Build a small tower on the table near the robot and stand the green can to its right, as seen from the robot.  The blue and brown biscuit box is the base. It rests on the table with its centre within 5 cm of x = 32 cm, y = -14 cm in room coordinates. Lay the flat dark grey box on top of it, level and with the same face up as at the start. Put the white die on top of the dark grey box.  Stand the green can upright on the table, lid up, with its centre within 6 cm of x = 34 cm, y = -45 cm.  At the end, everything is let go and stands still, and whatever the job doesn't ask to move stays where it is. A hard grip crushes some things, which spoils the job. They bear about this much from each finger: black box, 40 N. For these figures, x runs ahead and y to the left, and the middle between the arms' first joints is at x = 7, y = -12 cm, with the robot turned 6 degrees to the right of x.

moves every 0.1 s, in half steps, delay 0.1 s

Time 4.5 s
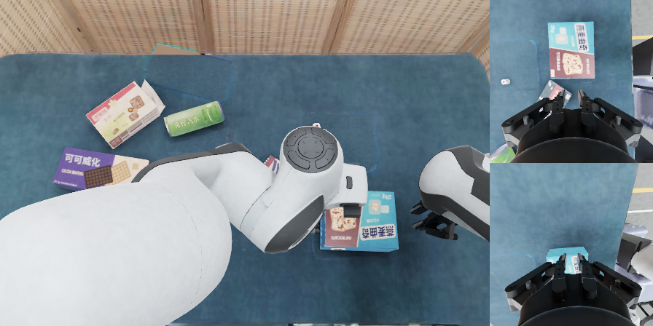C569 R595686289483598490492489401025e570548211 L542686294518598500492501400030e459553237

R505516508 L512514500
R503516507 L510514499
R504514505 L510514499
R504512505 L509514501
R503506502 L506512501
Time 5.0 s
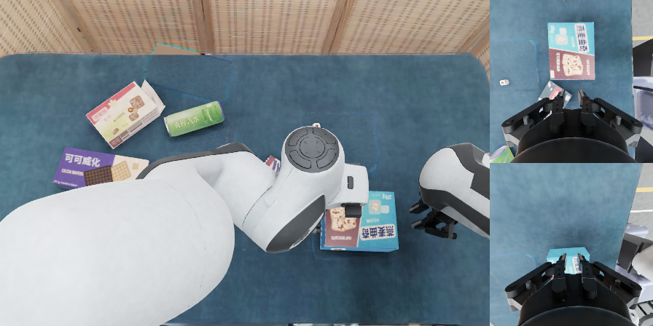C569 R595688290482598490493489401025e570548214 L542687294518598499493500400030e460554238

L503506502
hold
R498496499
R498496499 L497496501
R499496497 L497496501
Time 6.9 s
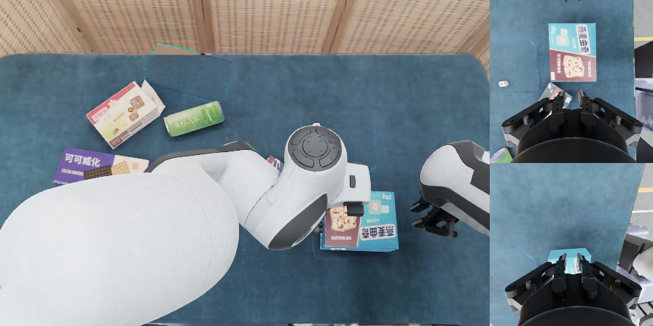C569 R596688290482598490493489401025e571548215 L544688294518598499493500400030e460554240

L496502495
L496502495
L497500498
L497500498
hold
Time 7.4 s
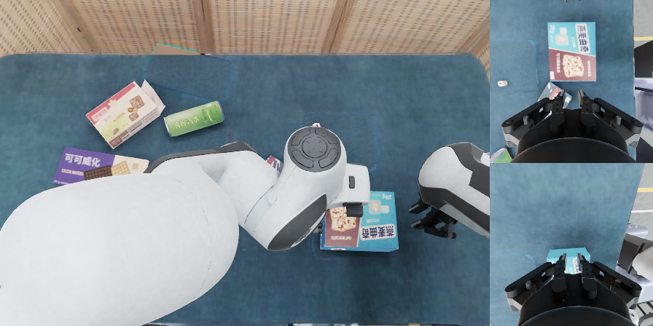C569 R596688290481598490493489401025e571548215 L543688294518598499493500400030e460554240

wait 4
R500510500 L502512501
R500522500 L503524499
R500546500 L503548499
R500568500 L507570500
R503582499 L513580501
R506586501 L520586502
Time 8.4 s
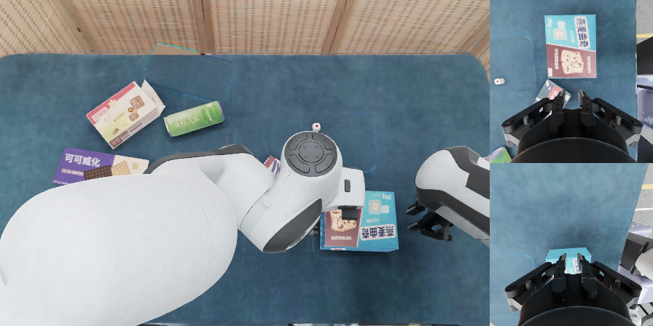C569 R594691289480598492492490401025e571549216 L541691293516599499493501400030e461555241

R504578505 L524576503
R502566508 L527564505
R497548510 L535546504
R493536512 L543534507
R489526514 L548524510
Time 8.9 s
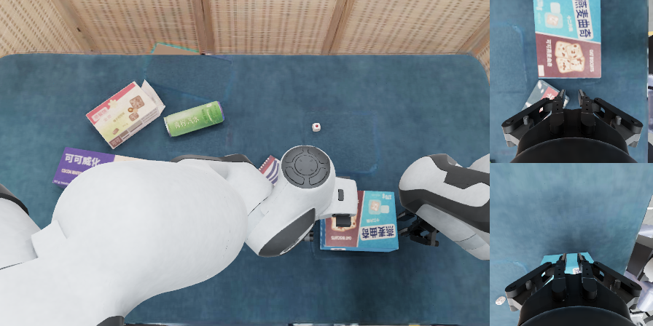C569 R593701288480598491492489401025e571551225 L541701292516599499492500400030e465559247

R485524514 L552522510
R479522511 L558518512500500496500
R470524508496498500500 L564516510501500494500
R463524503495496501500 L569510509502502489500
R457522502493496503500 L572506508503502488500
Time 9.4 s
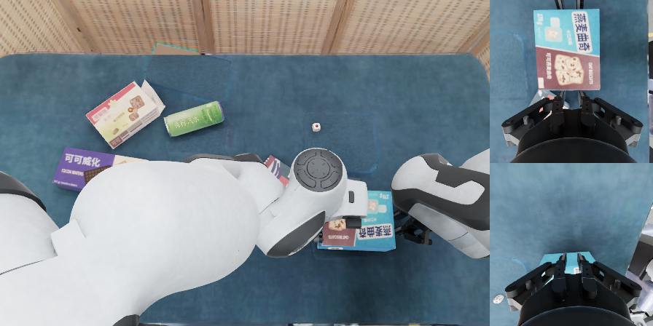C569 R590701289480598491493489401025e571551225 L546701292517599500492501400030e467560247

R460512501493496503500 L571494510503502488500
R461504502495496501500 L573482511503502488500
R461476502495496501500 L571456510503502488500
R463450503495496501500 L570430507503502488500
R463440503495496501500 L570422507503502488500
R462438501493498503500 L568422503503500488500
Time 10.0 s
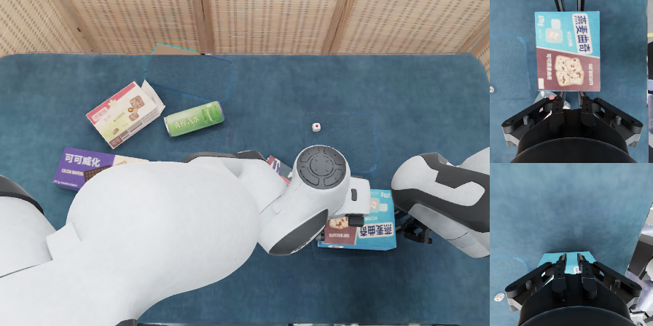C569 R590698290481598492494490401025e570551223 L547697293516599500492502400030e466559246

R461454495493498503500 L568440499501500487500
R462472493492498502500 L568460496499500486500
R462488489490496501500 L570478493498500485500
R462496489490496501500 L568486492498500485500
R462498489490498501500 L568488492497500486500
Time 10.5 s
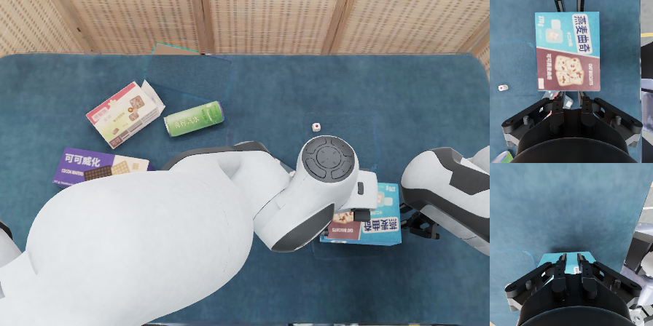C569 R590693291480598493494492401025e570549217 L547691294516599502492503400030e463556242

R462498489490498501500 L568488492497500486500
R462498489490498501500 L568488492498500485500
R462498489490498501500 L568488492498500485500
R437490481488498500500 L543482486498502485500
R412482473489500498500 L519474481498506485500
R386474464490502497500 L492468474499508483500
R367468462493502496500 L470462473500510484500
R363464460496502495500 L465458469502510485500
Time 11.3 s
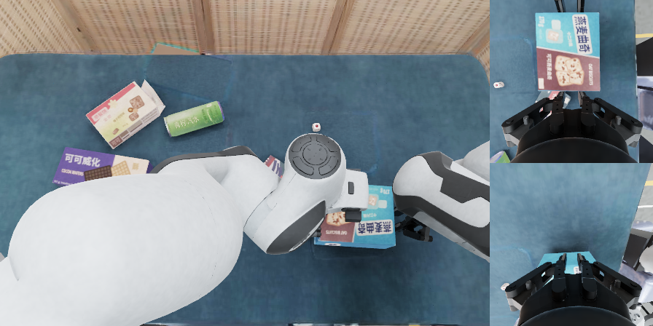C569 R583692288481598491491489401025e568548213 L540690292518598498490500400030e460554238

R363464460498502496500 L463460468504510486500
R366466459498502496500 L464462467504510486500
R371470462499502495500 L468466467502510485500
R370474464499504495500 L467470466501510487500
R369478466499504495500 L464474467501512487500
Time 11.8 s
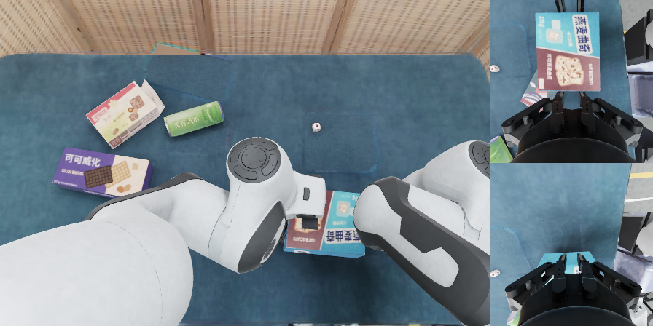C569 R568688283483598492488489401025e565547202 L524688288520598497487500401030e454549227

R371480469500504496500 L464476467500512488500
R369484473501504498500 L461480467500512488500
R366486475503506499500 L457484470500512488500
R365488480504506500500 L457486470500512488500
R365496484504506500500 L457496470500512488500
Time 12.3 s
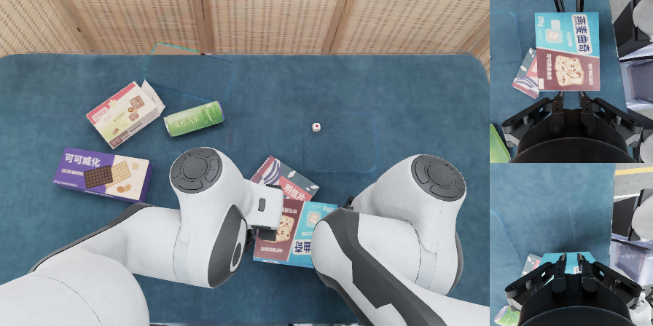C569 R549686276487599491485489402025e562547194 L506688283523597495483499401030e449547216

R364502486506508501500 L457502470498512487500
R366506487506508501500 L460508469498514487500
R371518490506508501500 L466520470497514486500
R381526496506506501500 L480528472497514486500
R391530502503506502500 L491530476496512488500
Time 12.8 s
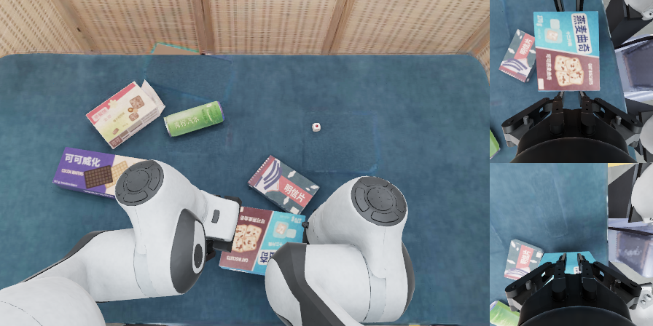C569 R534688272488599493481491402025e561547192 L491691280525597494479499402030e446547211

R406530509502504504500 L506526483497510489500
R421534515 L525528489498510492500
R434536521 L539532493498508492500
R442536523 L548536494495508492500
R443528524 L549532492495508492500
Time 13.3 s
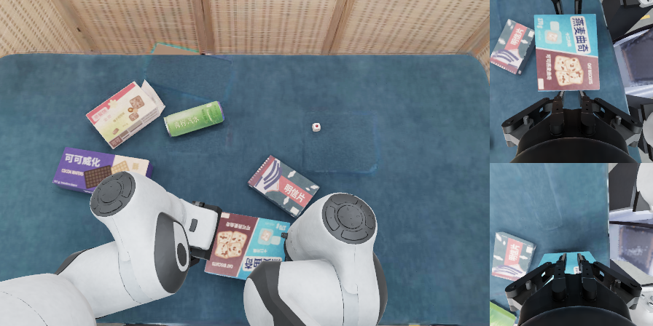C569 R528694269488599494480492402025e559547198 L484696278527596494478500403030e445547213

R442524526 L552530494495508492500
R443520529 L553528497495508492500
R444518532 L556528501495508492500
R444518532 L556528501493508491500
R444516532 L557526499493508491500
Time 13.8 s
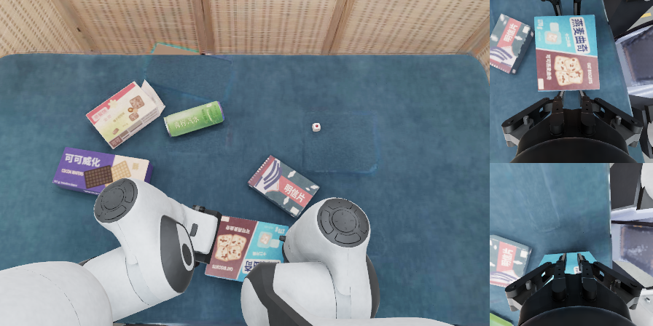C569 R527698268489599494478491403025e557547204 L484700277527596494477501403030e447547218

R443516533 L557526499493508491500
R443510533 L556520501493506491500
R443506533 L556516501495506492500
R442502535 L554516500495506492500
R442500535501498505500 L554516500495506492500
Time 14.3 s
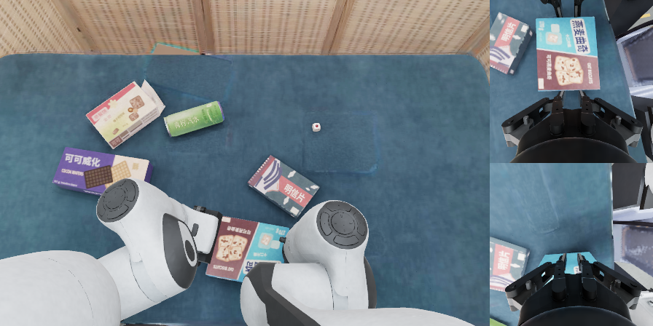C569 R528701268489599494478491403025e556547207 L484701277528596494477500403030e448548221

R442498535501498505500 L552516499495506492500
R442498535501498505500 L552516499494508494500
R442498535501498505500 L552516499494508494500
R442498535501498505500 L552516499494508494500
R448500532 L545514499494506494500
R456500527 L537514501496506495500
R469500521500498504500 L521514503495504497500
R483502513499500502500 L505512508497504498500
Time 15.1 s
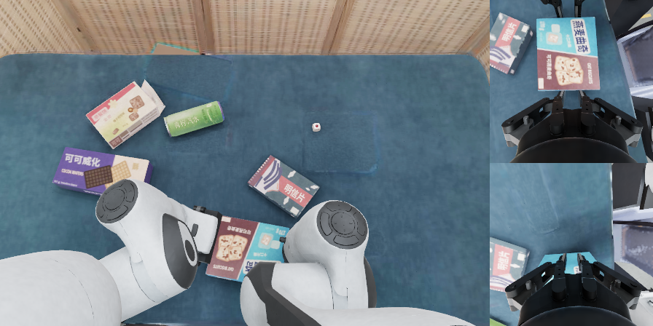C569 R528701268489599494478491403025e556547207 L484701277528596494477501403030e448548221

R497502505497500501500 L490510508497502501500
R510502499 L477508512
R517496494496500500500 L472500511499502502500
R521490489 L468492511
R519476492496500500500 L477478512
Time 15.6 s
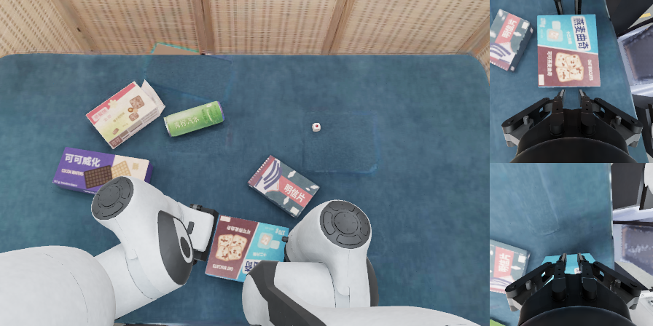C569 R529701268488599493476491403025e556547207 L482701278528596494477500403030e447548221

R517464499 L486464512
R521458520498504499500 L504448533502504501500
R527458537500510500500 L519438551503510502500
R531462546500516500500 L529436564503514502500
R530470555500520500500 L543444580503516502500
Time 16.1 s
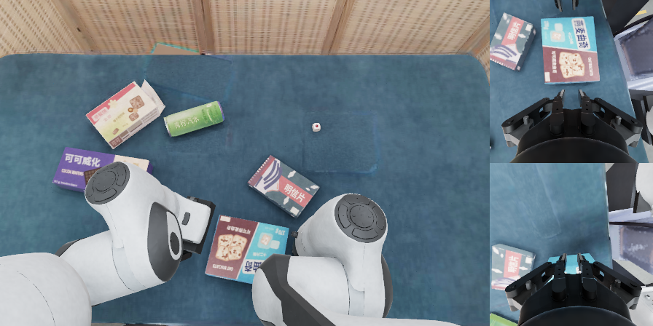C569 R532696269487599493473490404025e558547201 L481695281526596492472499404030e445547216

R528476559498520499500 L551458589502516501500
R528480561497522498500 L556470594500516500500
R519486546497516498500 L546486572497512501500
R518492548496516500500 L548502575496512500500
R520498549496516500500 L551514582495514501500
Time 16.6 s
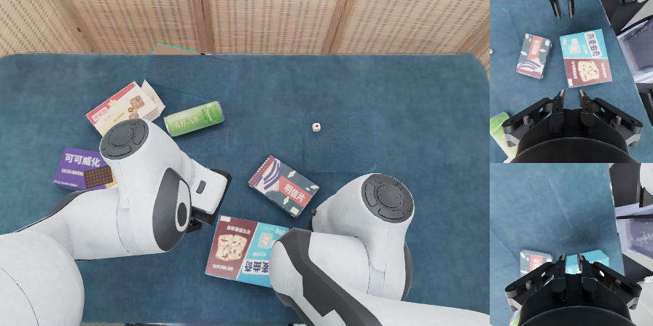C569 R538691278485599498462492408025e560547200 L488685293524597493463503407030e445547216

R523500556494518499500 L558518593495516501500
R519506546494514499500 L550518579495512501500
R520512549492514498495 L555524584496514500500
R520518552492514498495 L556530585496514500500
R523520558491516499495 L562530595496518500500
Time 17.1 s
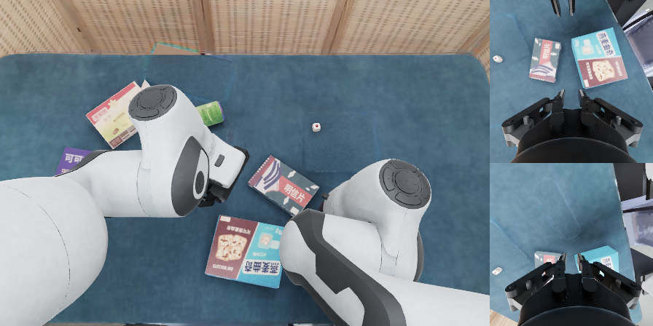C569 R542689285483599501452493413020e560547203 L495685306522597491453502412030e447549229

R519520551492512498500 L551528578494512499500
R520526552492514498500 L554536581494512499500
R520532549494514499500 L551544582494514499500
R520532549494514499500 L549546581496514500500
R518534548494514499500 L547546577496512500500
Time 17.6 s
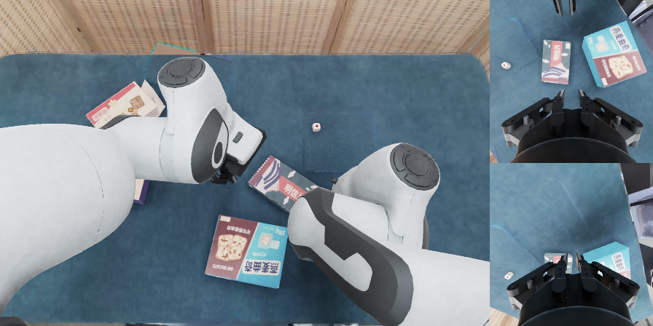C569 R545690291482598501446491416020e560547208 L501687316520597489445502416030e450552240

R513530540494510499500 L538540560496508500500
R509530536497510498500 L532538552496506500500
R505530534497508498500 L529536545497506498500
R505528531497508498500 L526534542497506498500
R504528528496508500500 L526532539497506498500
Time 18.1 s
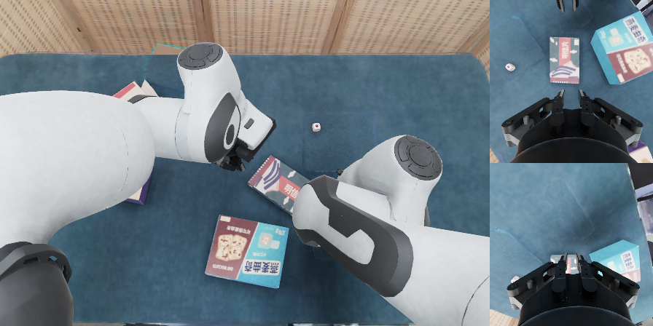C569 R548692295483598501442490419020e561548214 L506692324519597487441501419030e452557250

R504526528497508501500 L522532537497506498500
R504526528497508501500 L523532535498506499500
R502526527498508499500 L522534534498508499500
R502526527498506499500 L522534534498508499500
R502524524497506501500 L519530530498506499500
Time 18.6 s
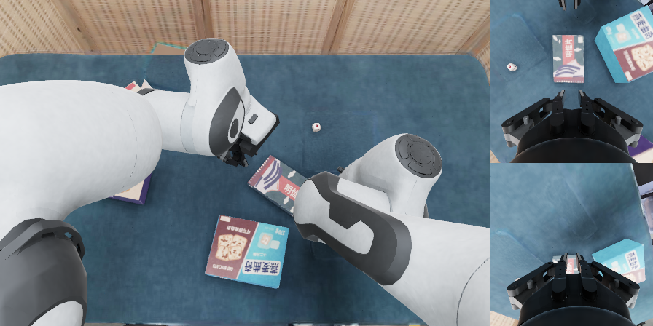C569 R549694296482598501440490421020e561548216 L507693327519597486440501420030e453559254

R500522523497506501500 L520526526497506498500
R500520523 L517524522
R499520521 L514522520
R499518521 L514520520
R499518521 L512520519
